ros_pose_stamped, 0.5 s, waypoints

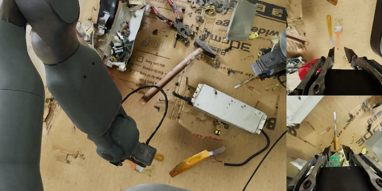R 591 -256 52, 9 -1 -100, 76 65 7, 39. L 203 134 137, 0 1 -100, -98 18 0, 32. Camera 104 49 1192, 26 6 -96, 23 -97 0
right_pose: {position: {x: 0.5908, y: -0.2559, z: 0.0519}, orientation: {x: 0.418, y: 0.907, z: 0.016, w: 0.045}}
right_gripper: {position: 0.0390}
left_pose: {position: {x: 0.2031, y: 0.1338, z: 0.1366}, orientation: {x: -0.639, y: 0.769, z: 0.003, w: 0.001}}
left_gripper: {position: 0.0319}

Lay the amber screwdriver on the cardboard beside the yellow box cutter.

right_pose: {position: {x: 0.5913, y: -0.2574, z: 0.0424}, orientation: {x: 0.424, y: 0.905, z: 0.015, w: 0.044}}
right_gripper: {position: 0.0399}
left_pose: {position: {x: 0.2030, y: 0.1332, z: 0.1370}, orientation: {x: -0.638, y: 0.770, z: 0.002, w: 0.000}}
left_gripper: {position: 0.0330}
